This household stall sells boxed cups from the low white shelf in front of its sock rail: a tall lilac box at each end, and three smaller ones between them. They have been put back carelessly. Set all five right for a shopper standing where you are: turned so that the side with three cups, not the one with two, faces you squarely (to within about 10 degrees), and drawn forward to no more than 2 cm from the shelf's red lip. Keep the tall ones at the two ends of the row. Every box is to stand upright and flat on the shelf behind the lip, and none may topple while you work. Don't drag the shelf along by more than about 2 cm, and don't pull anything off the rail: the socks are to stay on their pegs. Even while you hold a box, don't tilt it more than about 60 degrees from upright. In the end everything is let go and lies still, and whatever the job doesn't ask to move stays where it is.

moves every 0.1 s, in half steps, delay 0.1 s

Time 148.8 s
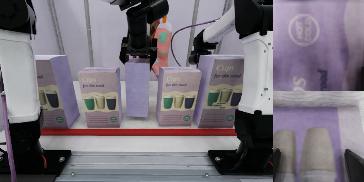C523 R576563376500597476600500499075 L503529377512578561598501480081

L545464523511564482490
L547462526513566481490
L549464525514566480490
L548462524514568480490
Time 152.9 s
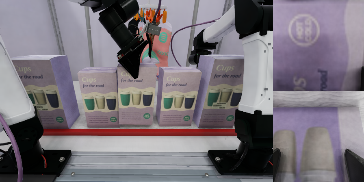C523 R576563376500597476600500499075 L502530359560580501501500400081

L518496499498504492490
L515496498498504492490
L512494498499504494490
L508494498
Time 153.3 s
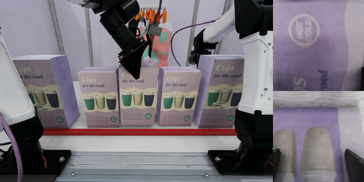C523 R576563376500597476600500499075 L503530360562579500500499400081

L505496497
hold
hold
hold
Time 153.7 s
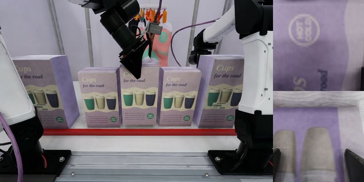C523 R576563376500597476600500499075 L504529359563578499500499400081

hold
R500500512 L500508500
R500500525 L500520500
R494474531505496502500 L500526500
R488454536511492503500 L497528499
R482438533516488505500 L497514499
R476426532520484507500
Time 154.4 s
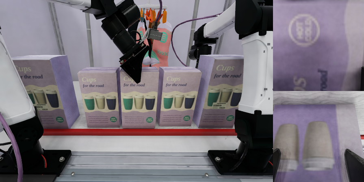C523 R575556380500598480600500500075 L504534359562578498500498400081

R473420529523480508500 L498500501
R473412529528478509500 L497500499502500499514
R473408529531476510500 L496500497500500500506
R472418527531476510500 L496500497500500500505
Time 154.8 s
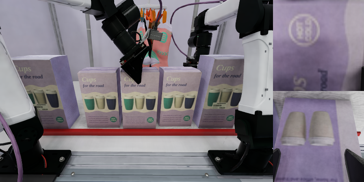C523 R573543384500600492600501508075 L505533359563577498499499400086

R469418527534470511500 L493504499
R466420529536466514500 L493504499
R471442526529470511500 L493504499
R466442526532466512510 L493494499
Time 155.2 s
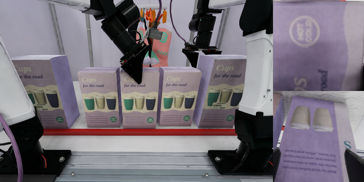C523 R571532386497600504598502519075 L505533359564577498499499400086

R464444525532460512510 L493482499
R457444522535452513508 L493462499
R452442520537448513500 L493442499
R450450510535444513500 L497426502
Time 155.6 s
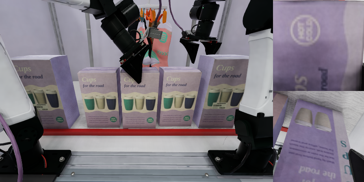C523 R568524387493599514594502535085 L505531359564577498499499400086

R447456507532442512500 L494430501
R445466504529440511500 L494444501498498508500
R441472501527440512500 L490460499493498513500
R439482493525438511500 L485476494489498518500
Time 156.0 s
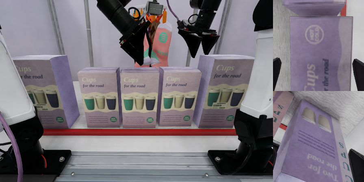C523 R563517383485597522582500557085 L506516360569572502499504400086

R437488485523438512500 L483480494488498520500
R435496482522436511500 L455490493491484517500
R433496483523438512500 L429500492492468514500
R432498481524438514500 L402506493492452511500
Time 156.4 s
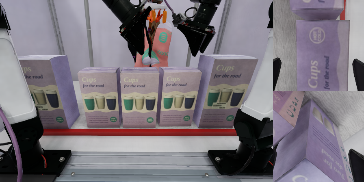C523 R556514375477595521561497579085 L505509360568573503501503400086

R430500482525438516500 L387502495495442507500
R429502480526438518500 L387494506500436504500
R426500479526438518500 L395498513500434504500
R423502481529440518500 L400504517498434505500
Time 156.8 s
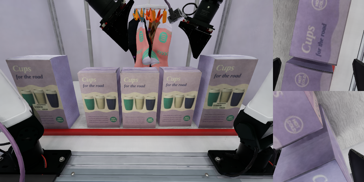C523 R551514367469593520540494591085 L491505357568571518522504403086

R418504482529440518500 L402510521496432505500
R418512482527442519500 L399512520496432505500
R418516484524442519500 L395510518497432504500
R430512503519458517500 L394508516497432504500
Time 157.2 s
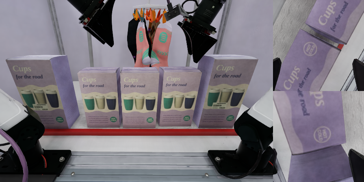C523 R544516357460590517511486598085 L476502358563566541551505414086

R442504519516472516500 L391508515496432505500
R452500529513484515500 L391510515494432506500
R457500529511490515500 L389516514492432507500
R459500525508492514500 L389518510491432508500
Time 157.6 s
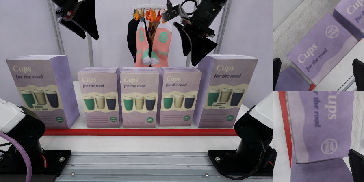C523 R541517357458589516503483599085 L462497360553560560573504432086

R461498524508492514500 L388518508490432506500
R464498522507492512500 L388516505490432506500
R472498520506494510500 L388514505490434503500
R480498518506496506500 L418518505490452506500
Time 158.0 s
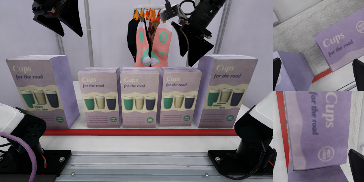C523 R539517358454587516501482598085 L449496360537558573589502454086

R487500514 L426514503490456506500
R493500508 L436512500489462504500
L435512502489460504500
L445510501490468503500
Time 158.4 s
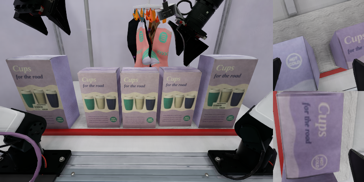C523 R536517360451586518500480598085 L436495361519556581597501476086

R503500498 L459506496492476502500
R505502497 L463506496492478502500
R505502497 L464506497490478503500
R503500498 L467506498490480503500
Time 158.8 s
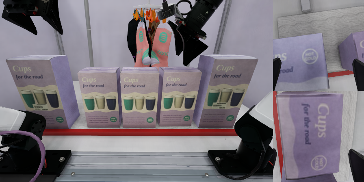C523 R536517360451586518500480598085 L431494361511555583599500487086

R503500498 L469504499489482501500
R504500500 L469502499491482500500
R504500500 L471502498491484500500
R504500500 L474502499492486502500
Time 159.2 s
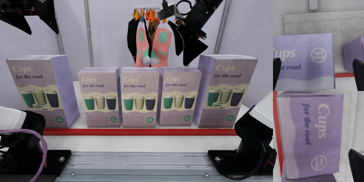C523 R536517360451586517499480598085 L428494361505555584600499495086

R504500500 L480504497492490502500
R504500500 L486504496490494503500
R504500500 L489504497491496505500
L489504497491498505500
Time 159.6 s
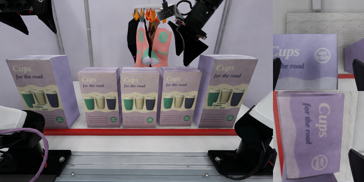C523 R536517360452586517499480598085 L427494361504555584600498497086

L489504497491498505500
L489504497491498505500
L493506499491498505500
L496508500493498504500
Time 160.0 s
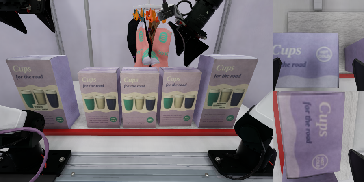C523 R536517360452586517499480598085 L426493360503555583600498498086

L497510502495498503500
L496504500
hold
hold
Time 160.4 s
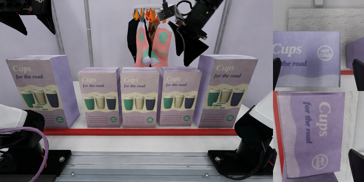C523 R536517360452586517499480598085 L426495361502558581600499498086

hold
hold
hold
hold
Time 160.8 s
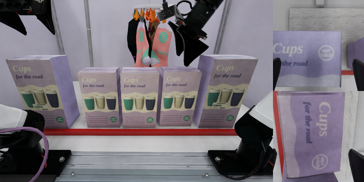C523 R536517360452586517499480598085 L425495361501558582600499499086

hold
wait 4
R501510497501498502500
R503520494500496500500
R503530496
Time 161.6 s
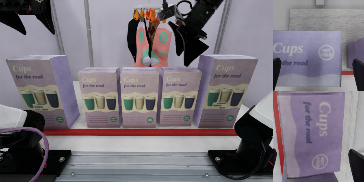C523 R537518359452586517499480598085 L425494360501558582600499499086

R500534500
R495530507
R492526511502496503500
R492518514503496505500
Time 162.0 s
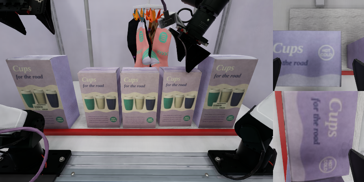C523 R538523358454587515499482598085 L425494360501557582600499499086

R493514516503496505500
R491512517501496506500
R490510519498496505500
R488510520496494505500
